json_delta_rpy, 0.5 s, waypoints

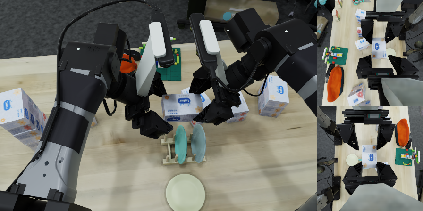R 308 -28 232, -3 63 -78, 100 2 -2, 55. L 302 38 240, -2 -68 -73, -100 -1 4, 80. Camera 19 90 768, 49 -5 -87, -11 -99 0

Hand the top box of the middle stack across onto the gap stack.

{"right": {"position": {"x": 8.9, "y": -53.9, "z": -16.1}, "rotation": {"roll": -0.6, "pitch": -0.4, "yaw": -18.9}, "grip": 0.45}, "left": {"position": {"x": 9.3, "y": 97.4, "z": -10.5}, "rotation": {"roll": -1.6, "pitch": -0.9, "yaw": 29.6}, "grip": 0.86}}
